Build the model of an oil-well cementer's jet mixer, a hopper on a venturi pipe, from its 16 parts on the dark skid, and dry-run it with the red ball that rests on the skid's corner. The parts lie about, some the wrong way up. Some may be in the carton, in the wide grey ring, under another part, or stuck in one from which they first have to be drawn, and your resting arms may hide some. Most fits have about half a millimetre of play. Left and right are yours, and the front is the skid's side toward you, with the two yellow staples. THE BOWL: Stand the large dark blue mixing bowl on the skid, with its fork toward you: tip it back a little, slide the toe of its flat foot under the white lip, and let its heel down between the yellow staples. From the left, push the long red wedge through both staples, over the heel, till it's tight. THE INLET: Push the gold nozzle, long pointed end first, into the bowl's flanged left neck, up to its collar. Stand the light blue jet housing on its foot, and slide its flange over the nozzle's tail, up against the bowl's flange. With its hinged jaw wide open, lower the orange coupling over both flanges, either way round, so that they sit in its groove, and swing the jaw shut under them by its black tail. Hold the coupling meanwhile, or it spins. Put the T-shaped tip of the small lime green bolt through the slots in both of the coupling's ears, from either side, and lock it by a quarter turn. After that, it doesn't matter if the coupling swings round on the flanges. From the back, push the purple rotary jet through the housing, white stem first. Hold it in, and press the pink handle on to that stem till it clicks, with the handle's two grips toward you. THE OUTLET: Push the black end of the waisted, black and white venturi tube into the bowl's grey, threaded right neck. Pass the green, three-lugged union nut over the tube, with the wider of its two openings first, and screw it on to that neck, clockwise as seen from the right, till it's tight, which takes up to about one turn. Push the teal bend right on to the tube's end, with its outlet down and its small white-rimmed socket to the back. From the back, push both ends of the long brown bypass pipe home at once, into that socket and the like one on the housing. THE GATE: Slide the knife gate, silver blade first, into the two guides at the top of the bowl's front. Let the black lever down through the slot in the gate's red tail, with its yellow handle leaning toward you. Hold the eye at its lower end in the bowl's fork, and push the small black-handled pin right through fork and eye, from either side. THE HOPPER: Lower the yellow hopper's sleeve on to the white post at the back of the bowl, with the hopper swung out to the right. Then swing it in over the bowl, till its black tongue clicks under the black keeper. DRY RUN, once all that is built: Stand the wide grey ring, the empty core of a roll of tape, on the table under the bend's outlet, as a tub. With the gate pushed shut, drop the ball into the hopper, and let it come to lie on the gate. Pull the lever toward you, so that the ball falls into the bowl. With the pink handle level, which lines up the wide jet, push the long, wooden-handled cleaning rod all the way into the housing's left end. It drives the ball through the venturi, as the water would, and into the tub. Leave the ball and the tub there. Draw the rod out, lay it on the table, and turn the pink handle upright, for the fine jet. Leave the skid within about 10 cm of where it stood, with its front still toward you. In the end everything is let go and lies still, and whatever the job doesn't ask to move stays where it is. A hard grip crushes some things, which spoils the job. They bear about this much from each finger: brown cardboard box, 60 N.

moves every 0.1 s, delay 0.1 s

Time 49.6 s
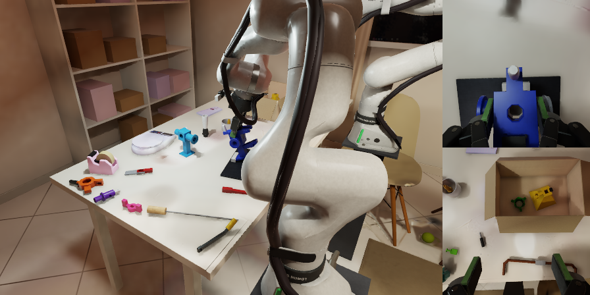C529 R604557620459587528556499583086e722517525 L511625516475597508533500594052e542505407

L513504497504500509490
L515505496504499509490
L517505495504499508490
L518506495505499508490
L519507494505499508490
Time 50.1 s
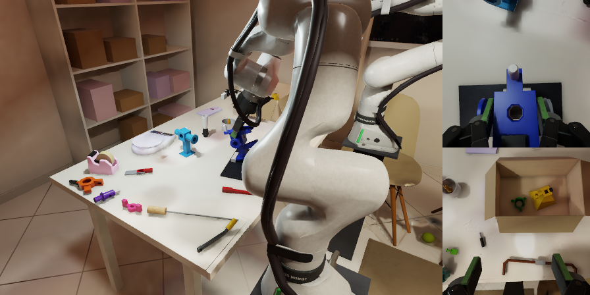C529 R604557620459587528556499583086e722517525 L512625515462592511533502594052e546505407

L519508494504499507490
L519509493504499505490
L519510493503499503490
L519512493503499501490
L519513493
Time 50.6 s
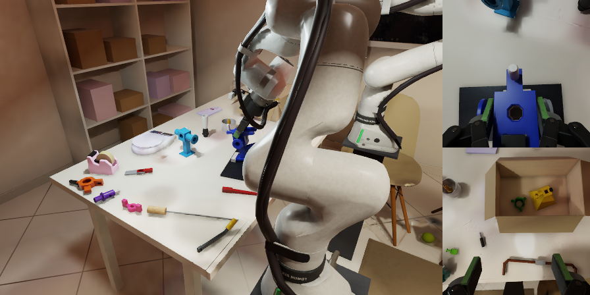C529 R604557620459587528556499583086e722517525 L514625515453587514533503594052e549505406

L520514492502499500490
L521515491
L523517491502498500490
L521517491
L520516492502498498490
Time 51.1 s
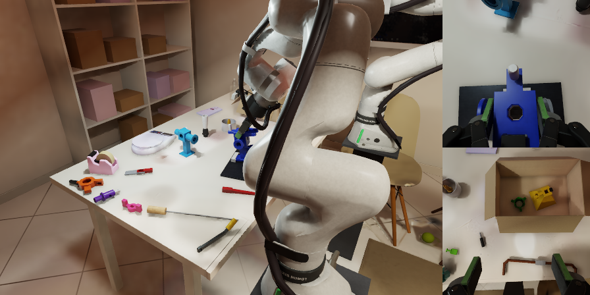C529 R604557620459587528556499583086e722517525 L516625514451586515534503594052e550504406

L517516492501498498490
L516516493501498497490
L515515493501498498490
L515515493501498498490
L515515493501498498490
L515515493501498498490
R491506490496503500500 L515515493501498497490
R482512479492506500500 L515515493501498497490
R473518469488509500500 L515515493501498497490
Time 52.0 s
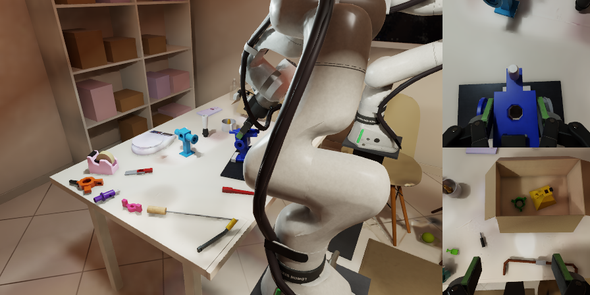C529 R604558620459587528557500582086e722517525 L517625514450585516534502594052e551504405

R474518471489508500500 L515515493501498497490
R473520470488509499500 L515515493501498497490
R472521469487510500500 L515515493501498497490
R468522465485511500500 L515515493501498497490
R473517471488509500500 L515515493501498497490
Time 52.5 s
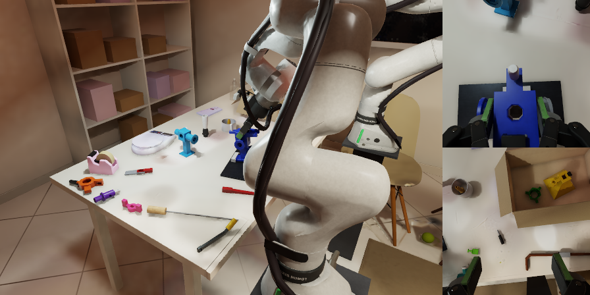C529 R595564609461590520565511575086e719513527 L517625514450585516534502594052e551504405

R471517471488509500500 L515515493501498497490
R469516471488510500500 L515515493501498497490
R465517467487511500500 L515515493501498497490
R469514473489509500500 L515515493501498497490
R468515472488509499500 L515515493501498497490
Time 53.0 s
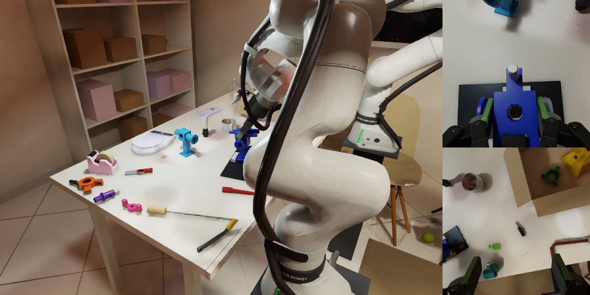C529 R587570598464593511573521565086e714508531 L517625514450585516534502594052e551504405

R467516471488510499500 L515515493501498497490
R464518467486512499500 L515515493501498497490
R469515472489510499500 L515515493501498497490
R468516472489510499500 L515515493501498497490
R467516470488510498500 L515515493501498497490
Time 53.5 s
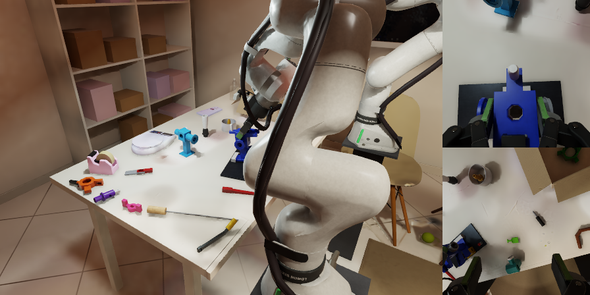C529 R578576588466594502580528552086e707502535 L517625514450585516534502594052e551504405

R464518466487512498500 L514515493501498497490
R469515472489510498500 L514515493501498497490
R468516471489510498500 L515515493501498497490
R467517469488511498500 L515515493501498497490
R464519465487512497500 L514515493501498497490
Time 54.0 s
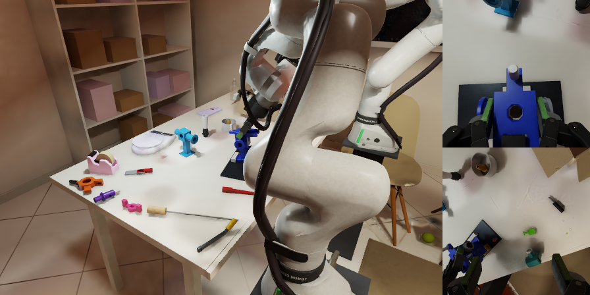C529 R568582578468595493587532539086e698496540 L517625514450585516534502594052e551504405

R470516471489510497500 L515515493501498497490
R469517470488510497500 L515515493501498497490
R467517469488511497500 L515515493501498497490
R464519465487512496500 L515515493501498497490
R469516470489510497500 L514515493501498497490
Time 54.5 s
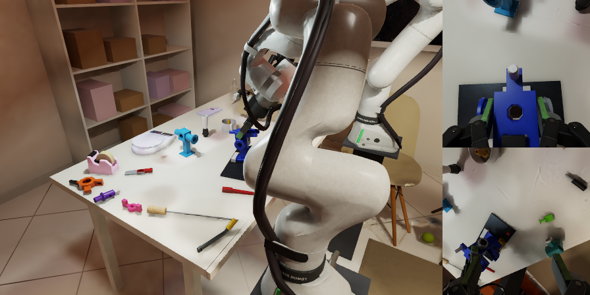C529 R559588568470594484592533523086e687492545 L517625514450585516534502594052e551504405

R468517469489510496500 L514515493501498497490
R467518468488511496500 L515515493501498497490
R465518465487512495500 L514515493501498497490
R469516470489510496500 L514515493501498497490
R471515472490509496500 L514515493501498497490
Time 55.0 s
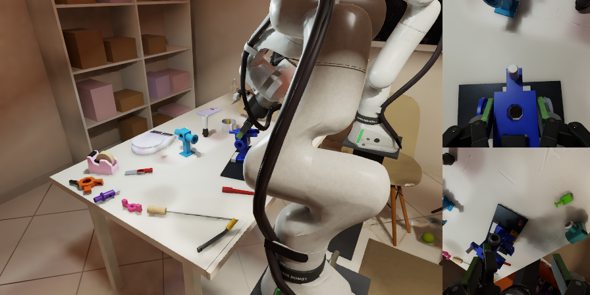C529 R550594557473593475595530508086e675490550 L517625514450585516534502594052e551504405

R474513476491508497500 L514515493501498497490
R477511477492508497500 L514515493501498497490
R480509480493507497500 L514515493501498497490
R482508482494507498500 L514515493501498497490
R484506484495506498500 L514515493501498497490
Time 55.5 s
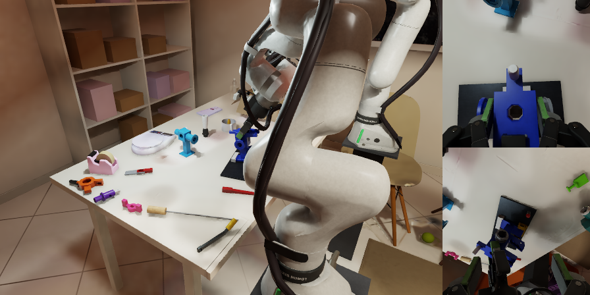C529 R543599550475592469597526499086e666490554 L517625514450585516534502594052e551504405

R487505486495505499500 L515515493501498497490
R488505487495505499500 L514515493501498497490
R489505487496505499500 L514515493501498497490
R489505488496505499500 L515515493501498497490
R490504489497504499500 L515515493501499497490
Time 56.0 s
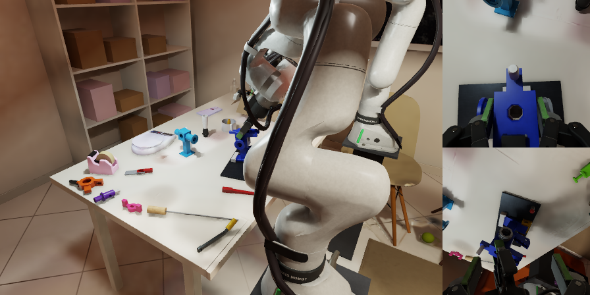C529 R540600547475591466597524494086e661490555 L517625514450585516534502594052e551504405

R492502491497503500500 L514515493501498497490
R493501493498503500500 L514515493501498497490
R495500493 L514515493501498497490
R496500494 L514515493501498497490
R496500494 L514515493501499497490
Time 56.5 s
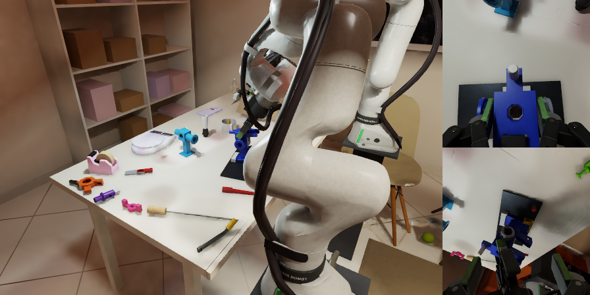C529 R539601546475590465597523492086e659490556 L517625514450585516534502594052e551504405

R497501495 L514515493501499497490
R498501497 L514515493501498497490
R499501498 L514515493501498497490
L514515493501498497490
L514515493501499497490
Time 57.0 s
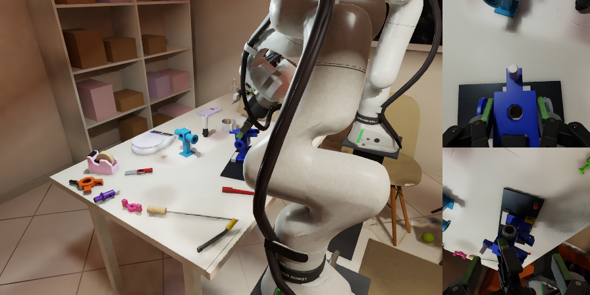C529 R538601544475590465597523490086e659490556 L517625514450585516534502594052e551504405

L514515493501499497490
L515515493501499497490
L516515492501499497490
L518514490501498497490
L520513489501498497490
L522512487501499498490
L521512487501499498490
L520512488501499497490
L518511489501498497490
L516511489501498497490
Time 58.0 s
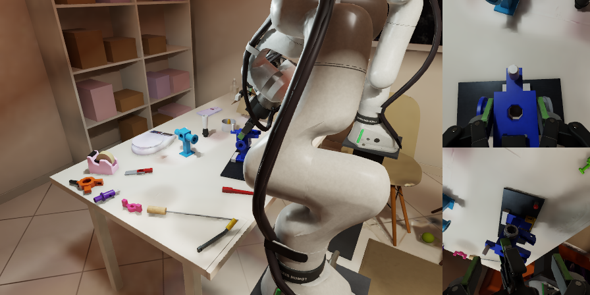C529 R538601544475590465597523490086e659490556 L518626513450585516534502594052e551504405

L516511489501499497490
L515511489501499497490
L515511489501499497490
L514511490501499497490
L514511490501499497490
L515509487502499500490
L516508485503499503490
L517507483503499505490
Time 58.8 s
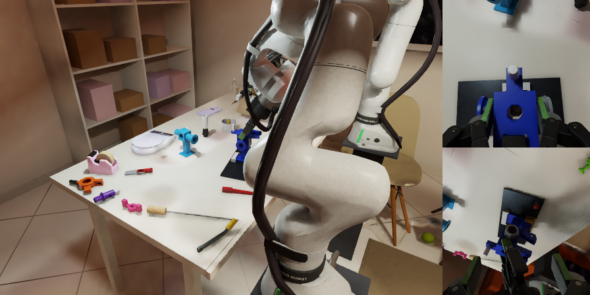C529 R538601544475590465597523490086e659490556 L519626513449584517534502594052e552504405

L516505482503498506490
L515505482502498504490
L515505483
L513504484
L513504484
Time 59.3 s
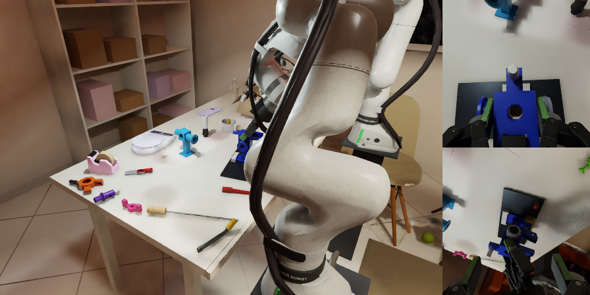C529 R538601544475590465597523490086e659490556 L520626512444580520534501594052e554504405

L513504484
L513504484
L513505484
L513505484
L513505484
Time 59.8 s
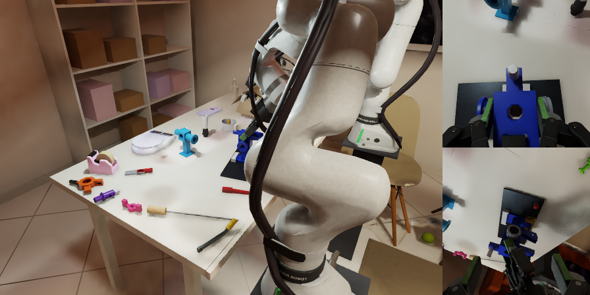C529 R538601544475590465597523490086e659490556 L520626512443580520534501594052e554504404

L510505488
L507504492
L507504492499498499514
L507504492499498499514
L507504492499498499514
L506505491499498499509
L503505491
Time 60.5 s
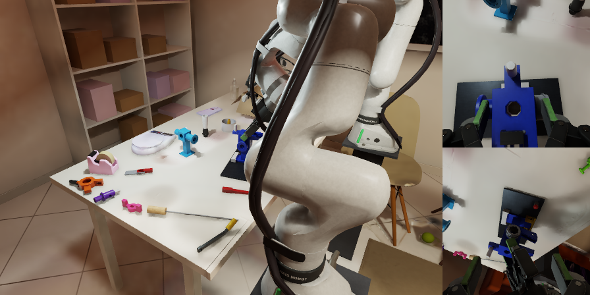C529 R538601544475590465597523490086e659490556 L521626513443580520534500594066e555504404

L501505491499497499500
L500505490499497499500
L501504491
L501503494
L501500496
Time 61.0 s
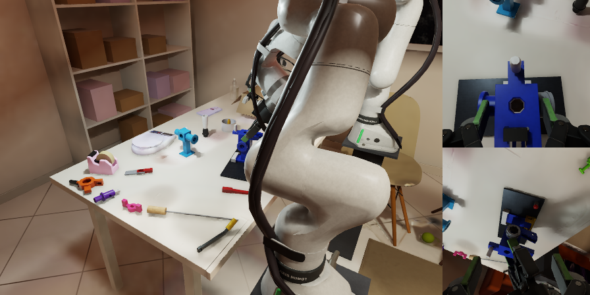C529 R538601544475590465597523490086e659490556 L522627511443580519533500595066e555504404

L501499498
L504493496
L509486495
L518473493
L525461491
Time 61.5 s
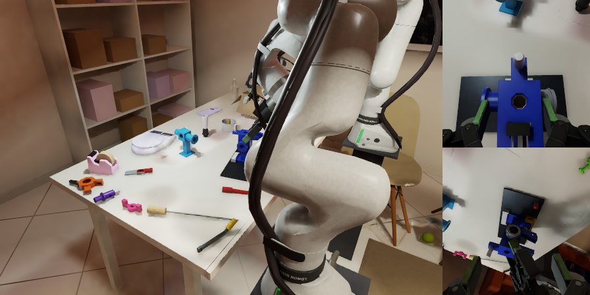C529 R538601544475590465597523490086e659490556 L523626510443580518531501595066e555504403

L521467492
L513477494
L504490496
L499498498
L498501499
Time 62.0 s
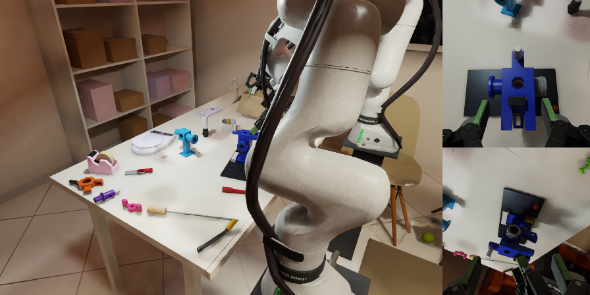C529 R538601544475590465597523490086e659490556 L529617508443580518531500595066e553500397

hold
L499499502
L499498502
L499498502
L499498502
L499499502
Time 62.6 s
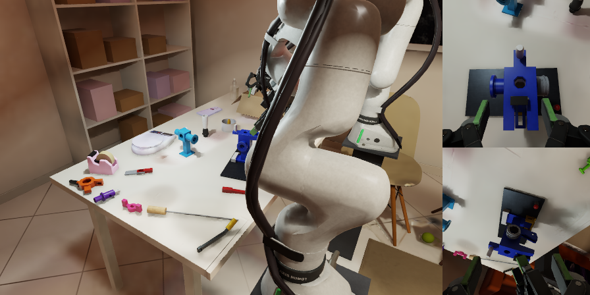C529 R538601544475590465597523490086e659490556 L529617507443580518531501595066e553500397

L499499502
L500500502
L501500502
L501500502
L501500502
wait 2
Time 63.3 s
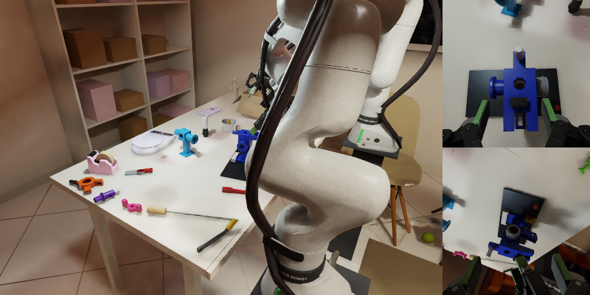C529 R538601544475590465597523490086e659490556 L529617508443580518532501595066e553499397

hold
hold
R493507512503496499460 L500499495497505499476
R486515523506493499460 L499499488495510498476
R480522532509492498460 L499498482493513497479
R472527539509491497460 L498497476492515496489
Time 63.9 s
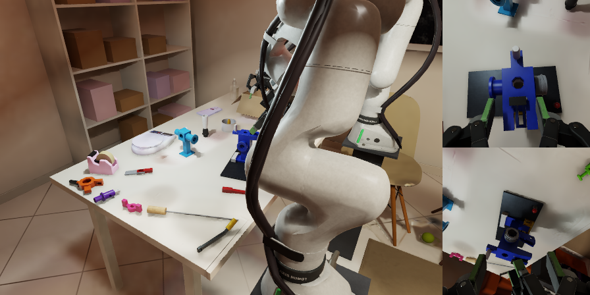C529 R538602547476592468597523495071e658490557 L529617508445581519537503593047e552499396

R466531541509490497468 L498496472491515496500
R464532541508490497477 L499496471491516495500
R463532541508490497485 L500497471491516495500
R463532541508490497494 L501498470491516495500
R463531540509490497500 L501498470491516495500
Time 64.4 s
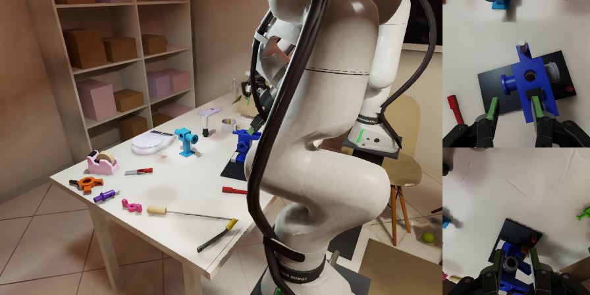C529 R531611560483596477598520510034e646493564 L528615501452585520555511583041e547495389

R464532540509490496500 L502498471490516495500
R465532541508490496500 L503498471490516495500
R466533540508490495500 L503497472491516496500
R467533540508489494500 L503498472491516496500
R468534539508489493500 L503498471491517496500
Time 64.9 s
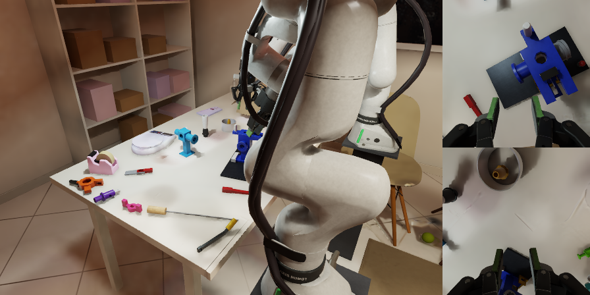C529 R521620574488598487596515524034e633500571 L527614493460590518570518569041e542492382

R469533539508489493500 L502498472491517495500
R469534539509489493500 L501498472492517495500
R469534541509488493500 L500498472492517495500
R469534541509488492500 L500498472493516496500
R476527530507492494500 L499499469492519495500
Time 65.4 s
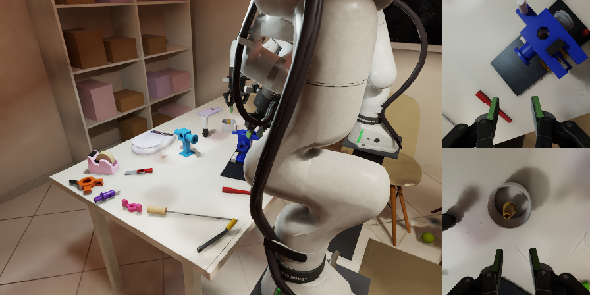C529 R513629587494600496592507538034e621508577 L527613485468594515584520550041e538491375

R482520520504495495500 L497499466491521495500
R489514512503497496500 L495499464491524494500
R494509509502498497500 L494499462491525493500
R496507508503499497500 L493499461491525493500
R498507508502499497500 L493499461492526493500
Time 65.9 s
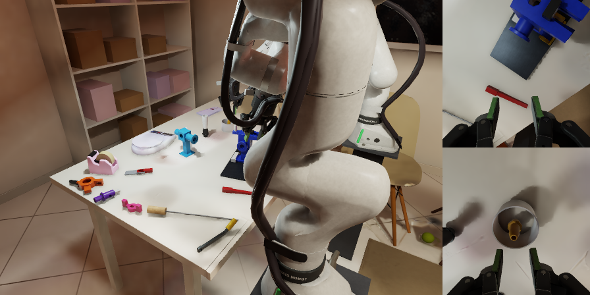C529 R508633591497600499590504543034e616514579 L526613477477596513595519526041e534490367

R498507507 L492499461492526493500
R498506505 L492500461492526492500
R498504503 L491500461492526492500
R499501501 L491500462493526492500
L491500464494527492500
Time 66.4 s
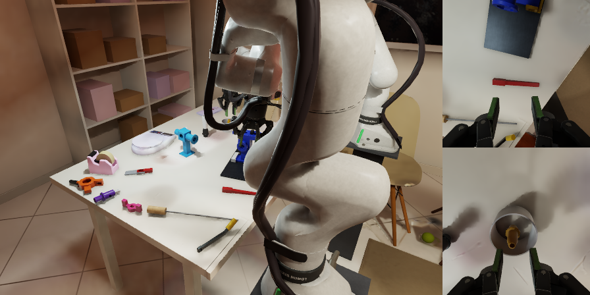C529 R508635593499600500590500543034e614516579 L520612465490599510599511489041e526491356

R501498499 L490500466494527491500
R501498499 L489500468495527491500
R502499499 L488500470495527491500
R502499500 L488503474497527491500
R502499500 L489505478497527490500
